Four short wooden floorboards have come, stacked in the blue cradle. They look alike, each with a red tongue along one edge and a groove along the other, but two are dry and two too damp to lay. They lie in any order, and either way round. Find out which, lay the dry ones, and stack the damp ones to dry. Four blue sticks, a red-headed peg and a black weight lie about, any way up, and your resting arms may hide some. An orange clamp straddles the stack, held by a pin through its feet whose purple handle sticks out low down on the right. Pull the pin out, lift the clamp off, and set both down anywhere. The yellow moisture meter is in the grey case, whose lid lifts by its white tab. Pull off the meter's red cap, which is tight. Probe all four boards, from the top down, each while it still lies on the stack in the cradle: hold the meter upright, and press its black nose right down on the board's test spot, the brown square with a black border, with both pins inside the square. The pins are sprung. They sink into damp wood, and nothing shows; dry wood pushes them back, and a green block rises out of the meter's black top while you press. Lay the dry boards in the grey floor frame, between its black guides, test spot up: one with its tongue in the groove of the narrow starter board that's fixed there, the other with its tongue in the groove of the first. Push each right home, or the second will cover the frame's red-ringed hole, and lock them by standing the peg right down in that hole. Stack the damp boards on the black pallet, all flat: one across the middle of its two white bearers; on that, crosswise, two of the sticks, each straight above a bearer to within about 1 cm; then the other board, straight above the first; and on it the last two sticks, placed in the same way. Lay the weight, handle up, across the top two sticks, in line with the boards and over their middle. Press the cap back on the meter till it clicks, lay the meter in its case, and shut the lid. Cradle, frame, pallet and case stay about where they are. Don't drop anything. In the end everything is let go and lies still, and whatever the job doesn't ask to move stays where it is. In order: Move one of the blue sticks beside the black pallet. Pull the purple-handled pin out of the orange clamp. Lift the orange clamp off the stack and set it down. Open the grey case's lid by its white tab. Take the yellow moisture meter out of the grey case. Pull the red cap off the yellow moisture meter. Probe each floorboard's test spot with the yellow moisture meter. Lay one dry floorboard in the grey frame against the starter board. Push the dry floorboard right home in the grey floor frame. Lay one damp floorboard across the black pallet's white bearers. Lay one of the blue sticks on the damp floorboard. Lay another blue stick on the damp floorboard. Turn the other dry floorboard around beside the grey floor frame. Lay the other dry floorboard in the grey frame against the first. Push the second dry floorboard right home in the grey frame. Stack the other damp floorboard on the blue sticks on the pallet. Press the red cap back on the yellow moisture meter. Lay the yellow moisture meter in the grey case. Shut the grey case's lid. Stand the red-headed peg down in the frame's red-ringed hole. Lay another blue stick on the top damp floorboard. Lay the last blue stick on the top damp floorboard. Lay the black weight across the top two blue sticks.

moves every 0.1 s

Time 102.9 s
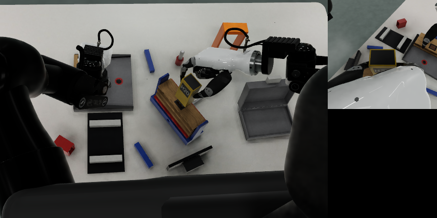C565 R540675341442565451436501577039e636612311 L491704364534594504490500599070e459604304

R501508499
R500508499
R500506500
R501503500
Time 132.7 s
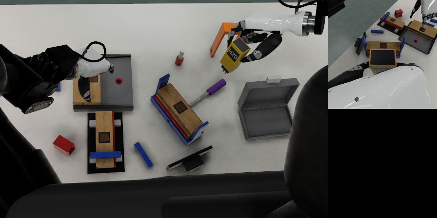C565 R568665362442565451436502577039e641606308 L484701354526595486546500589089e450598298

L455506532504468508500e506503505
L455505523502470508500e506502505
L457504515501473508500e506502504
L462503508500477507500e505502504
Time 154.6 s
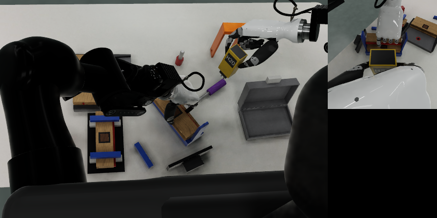C565 R568671362442565450436502577039e638605310 L540703333515592464578511561047e469608309

L495498499
L495499499
L495499499e492501498
L495498499
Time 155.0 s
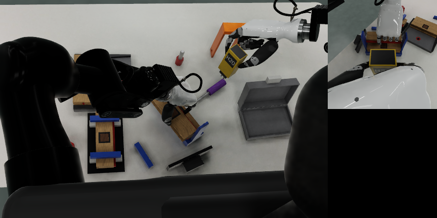C565 R568671362442565450436502577039e638605310 L538702333515592464579511561047e468607308

L495499498
L496499499
L496499499
L496499499
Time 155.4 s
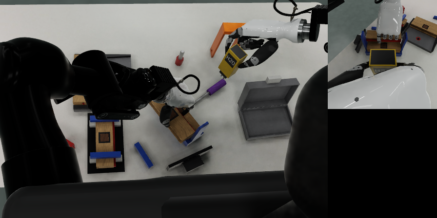C565 R568671362442565450436501577039e638605310 L537702331515592464578511561047e466607307

L496499499
L496499500
L495499500
L495499499
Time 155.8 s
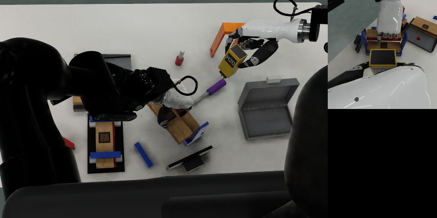C565 R568671362442565450436501577039e638605310 L536702330515592464578511561047e465607307

L496499499
L498499501
L499499502
L499499502
L499499502
L499499502
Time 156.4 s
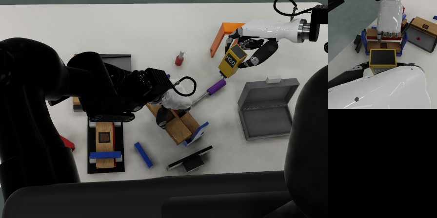C565 R568671362442565450436501577039e638605310 L535702330515592464578511561047e464607307

hold
hold
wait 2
L496497502500498500490e497496499
L484489507501491500490e490487495
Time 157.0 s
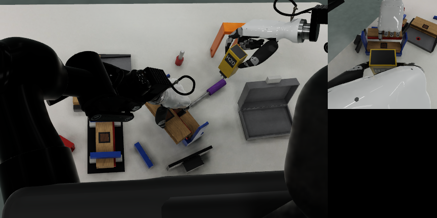C565 R568671362442565450436501577039e638605310 L533701331516592465576511564047e463605306

L467479512501483501490e481475488
L452469515501475502490e474465481
L443462513502469501490e470459472
L438458504501465500490e467459463
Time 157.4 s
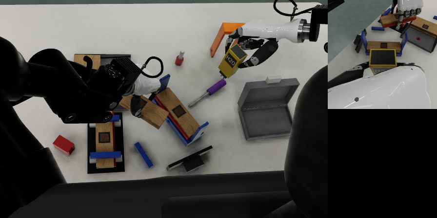C565 R568671362442565450436501577039e638605310 L516692334525593471552513585047e454593300

L439459493500463499490e467463456
L446463482498463498490e469470453
L458470472496466497490e473479453
L470478469496472496490e478487458
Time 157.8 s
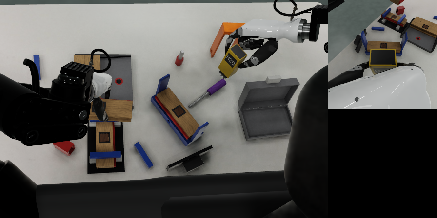C565 R568671362442565450436501577039e638605310 L492678325539591484496519598047e441581281

L481485472496480496490e483493466
L491490483498488497490e490497478
L497495494500495498490e496499491
L500499499
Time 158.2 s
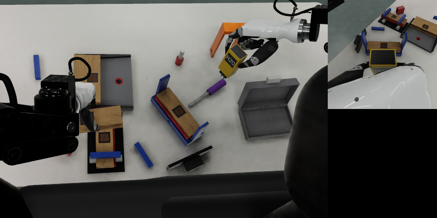C565 R568671362442565450436501577039e638605310 L487675319544589488482522596047e437579273

hold
hold
hold
L500501501499499500490e501500502
L495505503497495500490e503500505
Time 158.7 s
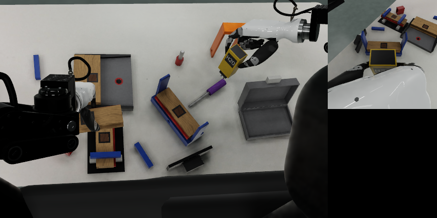C565 R568671362442565450436501577039e638605310 L487675319545589488480523595047e438579273

L488510507496490500490e505500509
L482515511495486500490e507501513
L478519513494482501490e509503518
L473522515494478502490e511505522
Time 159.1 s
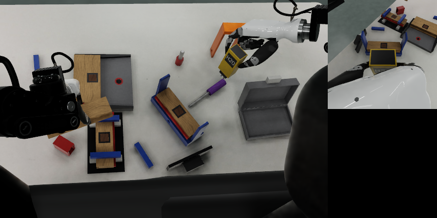C565 R568671362442565450436501577039e638605310 L479681325548588493458530586047e440580279

L469525516494475502490e513507524
L466527517495472503490e515509526
L465528518496471504490e517512528
L464528517496471505490e518515528
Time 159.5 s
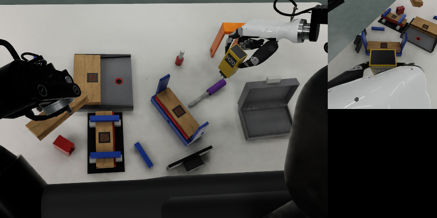C565 R568671362442565450436501577039e638605310 L465692332545589508425532558047e446584289

L464527516498472506490e518517527
L466526515500472507490e519520526
L470524514501473507490e519522524
L474523512501475507490e519523522
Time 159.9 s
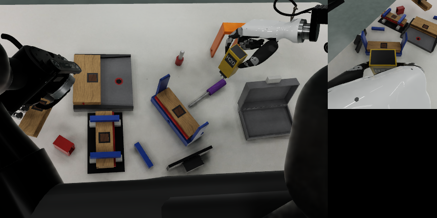C565 R568671362442565450436501577039e638605310 L452700338532592523407526525047e453590297

L478521510502477506490e519523519
L484520509503480505490e518522516
L489517508503483505490e517521513
L493515506503485504490e515519511
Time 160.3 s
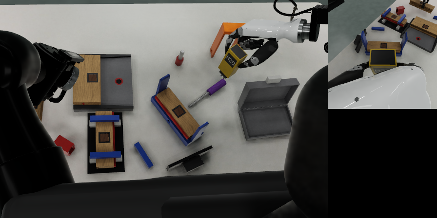C565 R568671362442565450436501577039e638605310 L443708343514592536402518492047e460599304

L495512504502488503490e512516508
L498509503502492502490e509512505
L499506501501495501490e506507503
L500503501e503504502
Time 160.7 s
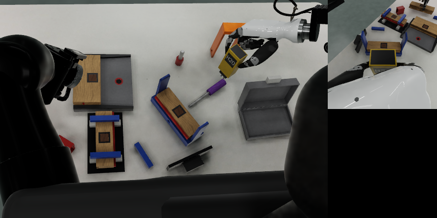C565 R568671362442565450436501577039e638605310 L442711344508592540403516481047e463604306

hold
hold
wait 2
L501504500499501502490
L501507501499501503490
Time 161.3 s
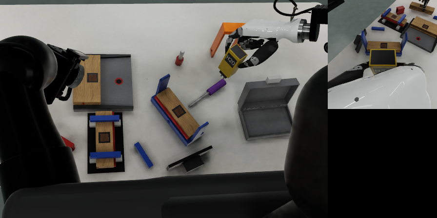C565 R568671362442565450436501577039e638605310 L442712344507592539403515481047e464604307

L500510501499501503490
L499511500e517509506
L500508499e518505506
L506504504
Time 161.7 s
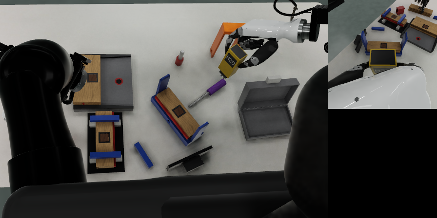C565 R568671362442565450436501577039e638605310 L442716344504592538402512482047e470608309

L502503503
L500502500500500501533
L500501499500500500533e506501502
L500500500500500500522
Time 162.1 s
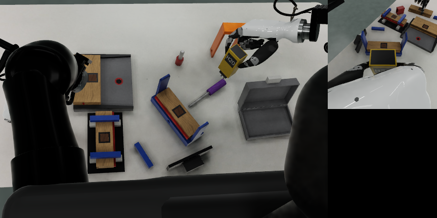C565 R568671362442565450436501577039e638605310 L442716344504592538402512482067e471608309

L502500502500501500506
hold
hold
hold
L500495500
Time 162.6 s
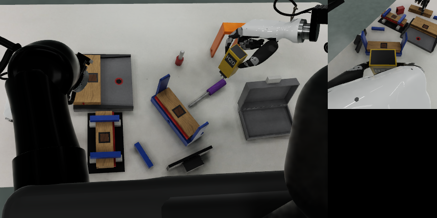C565 R568671362442565450436501577039e638605310 L442716344504592538402512482069e472608309

L500491500
L499487501
L498485500e511485501
L498486501e515486502
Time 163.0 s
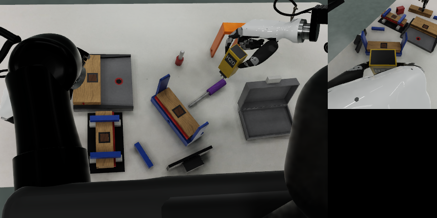C565 R568671362442565450436501577039e638605310 L441712343504593538403512481069e474604309

L505487505
L503488503
L500493501
L499497500e506498501
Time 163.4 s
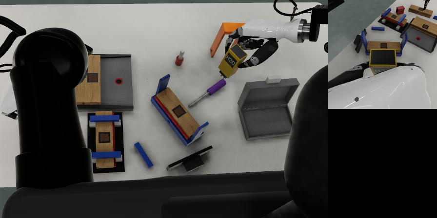C565 R568671362442565450436501577039e638605310 L442708344504592538402512482069e476600309

Le506499501
L503500502
hold
hold
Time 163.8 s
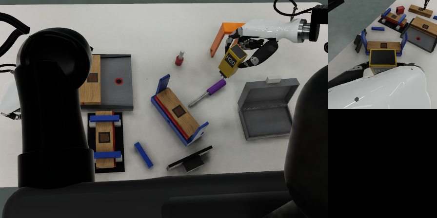C565 R568671362442565450436501577039e638605310 L442708344504592538402512482070e477600309

hold
L500500501e501500500
L499499501500501501500e500500500
L496499502500503501500e498500500
L496500503500504501500e496500499
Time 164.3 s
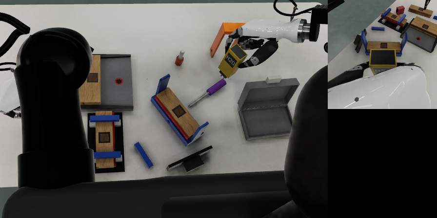C565 R568671362442565450436501577039e638605310 L442708345504592538402511485070e477600309

L494499503500505502500e495500499
L492499504500506502500e494501499
L491499505500508502500e493501499
L492500506500509502500e491501498
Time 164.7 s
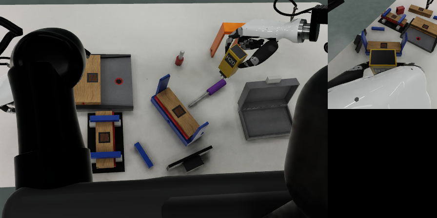C565 R568671362442565450436501577039e638605310 L439707348506592538400507497070e475600309

L492500506499510502500e490501498
L490499507499510503500e490501498
L491499508500511503500e489501498
L491499510501513503500e488501497
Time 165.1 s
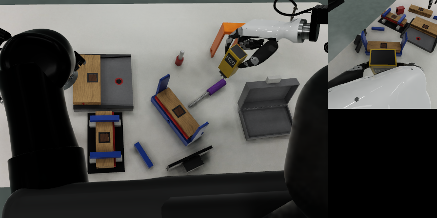C565 R568671362442565450436501577039e638605310 L436706352508593536401503515070e471601308

L491499509500514503500e488501497
L492499509500514503500e487501496
L494499510500515503500e486502496
L495499510500516504500e486502495
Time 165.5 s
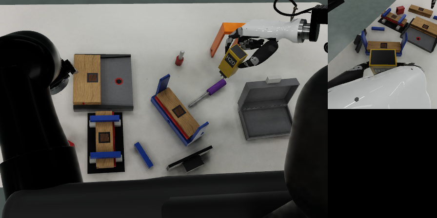C565 R568671362442565450436501577039e638605310 L434705358511593534408497538070e466601307

L496499509500516504500e486502495
L497499509500516503500e486502494
L498499509500517503500e485502494
L500499508500518504500e485502493
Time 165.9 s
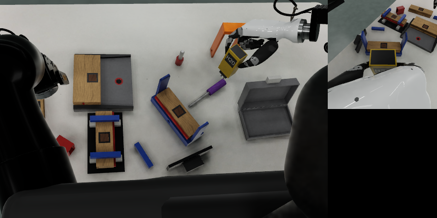C565 R568671362442565450436501577039e638605310 L435704363514594532420492559070e461602305

L501500506500519504500e485502493
L503500505500519503500e485502492
L504499504500519503500e484501492
L504499503499519504500e485501491
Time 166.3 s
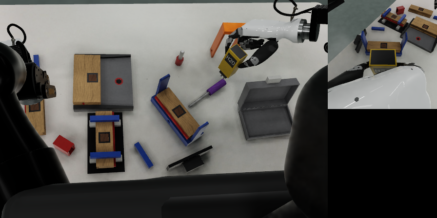C565 R568671362442565450436501577039e638605310 L438704366518595526446487583070e455602302

L505500501499519504500e485502491
L506500499500519504500e485502490
L506500496500519504500e485502490
L506501495499519505500e486501490
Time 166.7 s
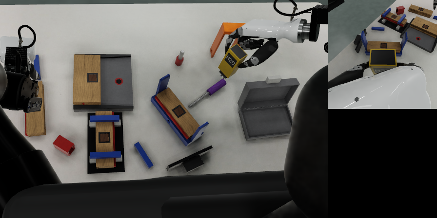C565 R568671362442565450436501577039e638605310 L442703366518596520475485596070e449603298

L506501494499518505500e486501489
L505501491499518505500e487501489
L504502488499518505500e487500489
L505501488499518505500e487501488
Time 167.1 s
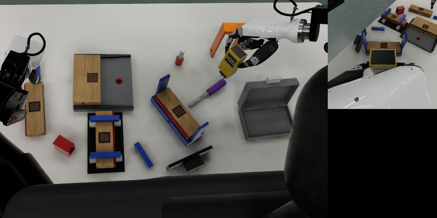C565 R568671362442565450436501577039e638605310 L447704363515598514505485599070e444603294

L504502487499518506500e488501488
L501503485498517506500e489501489
L501503484498516506500e489500489
L499502485499516507500e490500488
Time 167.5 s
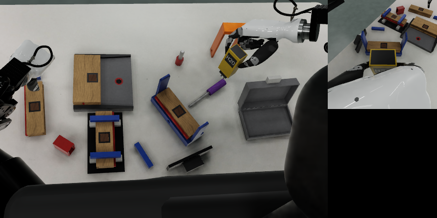C565 R568671362442565450436501577039e638605310 L449704358509599510530488595070e440603290

L498503483498515506500e490500489
L497504483498514506500e491500489
L497504483498514507500e491500489
L496504483498513507500e492500489
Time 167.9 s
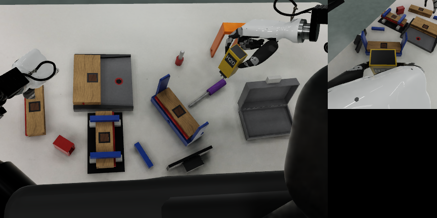C565 R568671362442565450436501577039e638605310 L449706351500600506555495583070e436603286

L494504484498512506500e493500490
L493503484498511506500e494500491
L493503486499510506500e494499491
L494502487499509505500e495500492
